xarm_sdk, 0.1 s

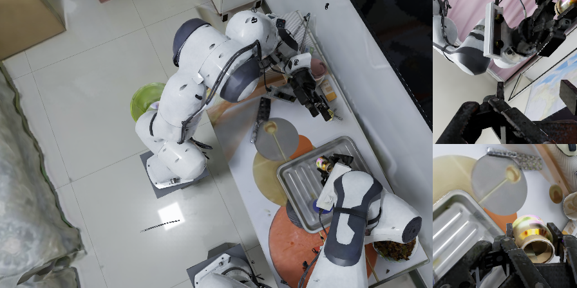R 431 0 260, 1 60 -80, 61 63 48, 43. L 461 137 350, -14 -94 32, 71 -32 -63, 65. Camera 53 30 1194, 9 19 -98, 91 -42 0
right.set_servo_cartesian([431.1, -0.4, 260.3, 148.8, -20.8, 148.2])
right.set_gripper_position(413)
left.set_servo_cartesian([461.4, 136.5, 350.2, -63.2, 45.2, -168.9])
left.set_gripper_position(631)

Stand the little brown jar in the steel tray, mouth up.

right.set_servo_cartesian([428.8, -8.3, 226.9, 154.4, -17.2, 146.3])
right.set_gripper_position(25)
left.set_servo_cartesian([460.8, 136.4, 350.1, -63.3, 45.3, -169.0])
left.set_gripper_position(628)
